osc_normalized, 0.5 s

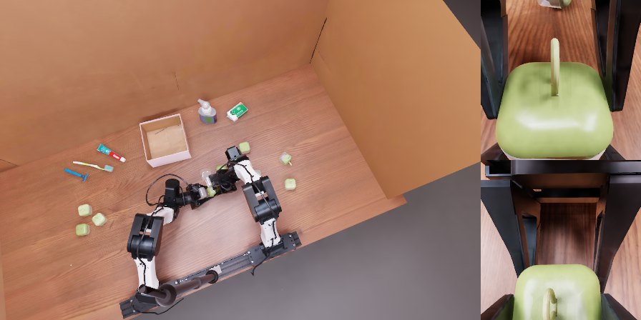R 320 -119 54, -4 73 -68, 100 3 -3, 46. L 321 -91 20, -4 -92 -39, -100 6 -4, 43. Camera 3 -113 1429, 28 -11 -95, -37 -93 0

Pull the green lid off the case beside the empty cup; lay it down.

[0.002, -0.026, -0.064, -0.014, -0.005, -0.010, -0.37, 0.004, 0.016, -0.008, 0.002, 0.021, 0.007, -0.53]
